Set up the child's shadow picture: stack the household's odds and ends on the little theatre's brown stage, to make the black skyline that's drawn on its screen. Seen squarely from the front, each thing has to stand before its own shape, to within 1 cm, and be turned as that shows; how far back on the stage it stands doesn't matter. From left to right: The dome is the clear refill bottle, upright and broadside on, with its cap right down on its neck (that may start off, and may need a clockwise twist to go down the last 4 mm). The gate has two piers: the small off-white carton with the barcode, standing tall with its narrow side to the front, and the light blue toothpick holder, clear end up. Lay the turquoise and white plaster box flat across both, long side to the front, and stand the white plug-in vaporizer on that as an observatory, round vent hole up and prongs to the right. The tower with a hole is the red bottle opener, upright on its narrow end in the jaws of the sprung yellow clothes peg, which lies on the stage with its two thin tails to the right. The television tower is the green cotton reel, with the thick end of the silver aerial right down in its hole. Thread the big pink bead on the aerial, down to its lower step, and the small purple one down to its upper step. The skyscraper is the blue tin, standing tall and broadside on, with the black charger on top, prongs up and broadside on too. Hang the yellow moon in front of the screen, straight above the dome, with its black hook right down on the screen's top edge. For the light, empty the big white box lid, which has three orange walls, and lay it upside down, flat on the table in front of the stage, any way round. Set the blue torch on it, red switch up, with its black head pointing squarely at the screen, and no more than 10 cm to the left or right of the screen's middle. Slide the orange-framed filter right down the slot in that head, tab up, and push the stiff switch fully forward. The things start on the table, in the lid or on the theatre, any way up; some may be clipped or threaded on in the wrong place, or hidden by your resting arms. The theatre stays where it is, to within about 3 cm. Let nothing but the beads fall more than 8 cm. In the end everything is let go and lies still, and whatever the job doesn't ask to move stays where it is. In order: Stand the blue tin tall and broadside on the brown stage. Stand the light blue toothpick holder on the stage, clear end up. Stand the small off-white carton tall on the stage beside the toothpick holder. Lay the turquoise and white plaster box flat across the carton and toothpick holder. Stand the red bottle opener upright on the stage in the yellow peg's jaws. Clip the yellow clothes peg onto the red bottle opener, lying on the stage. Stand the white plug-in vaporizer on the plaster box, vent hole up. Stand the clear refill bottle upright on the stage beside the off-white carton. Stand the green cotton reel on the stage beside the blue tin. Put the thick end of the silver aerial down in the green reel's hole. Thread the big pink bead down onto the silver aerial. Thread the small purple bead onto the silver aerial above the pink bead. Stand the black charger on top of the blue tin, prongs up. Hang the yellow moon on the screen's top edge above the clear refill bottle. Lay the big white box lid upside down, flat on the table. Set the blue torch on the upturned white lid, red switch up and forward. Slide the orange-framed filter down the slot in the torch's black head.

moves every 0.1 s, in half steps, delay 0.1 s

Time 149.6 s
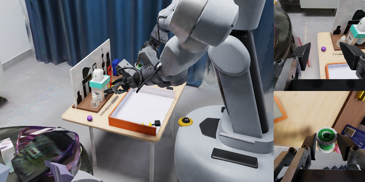C531 R496673598452587507412452491038e599562632 L465641485424548543545491589057e528543386

R489496482476526510490
R482498486476526512490
R483504488476526510490
R483506488476526510490e530534472
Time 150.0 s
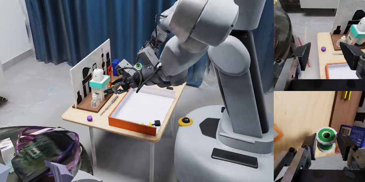C531 R493672595445584501417446517038e605565630 L465641485424548543545491589057e528543386

R480504493476526510490e529536468
R480506493474526511490
R477504498474528511490
R481506497476528510490
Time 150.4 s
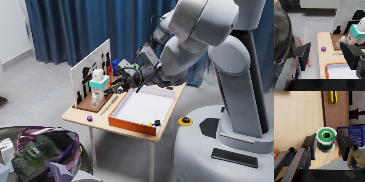C531 R488673593438579497428445542038e610571624 L465641485424548543545491589057e528543386

R480506495476526510490
R480508495474526511490
R479508499476526510490
R480510501476526510490
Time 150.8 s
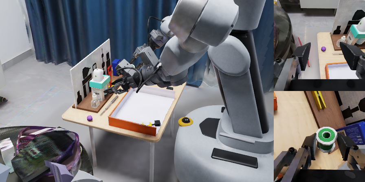C531 R484673592431572495442449564038e613577618 L465641485424548543545491589057e528543386

R479510499474526511490
R480510501476528510490
R480510501476528510490
R479510497474526511490
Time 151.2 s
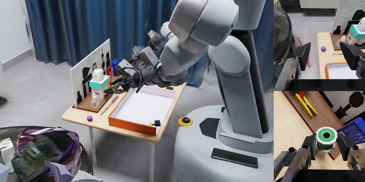C531 R479674592424565496460459582038e614582611 L465641485424548543545491589057e528543386

R478512501475526508490
R478510501475526508490
R475508500474528511490
R476512502476528510490
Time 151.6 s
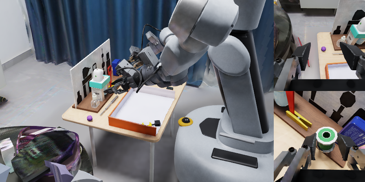C531 R474675592419559498477471593038e614587604 L465641485424548543545491589057e528543386

R475514500475526508490
R478512501479522507490
R484510504485516506490
R488510501488512503490
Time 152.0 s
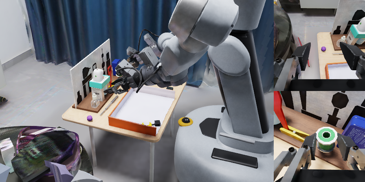C531 R468676592415553504497488599038e611592594 L465641485424548543545491589057e528543386

R488508501490510502490
R485504500491510504490e491512471
R486504501491512504490e489510472
R487508499489510505490
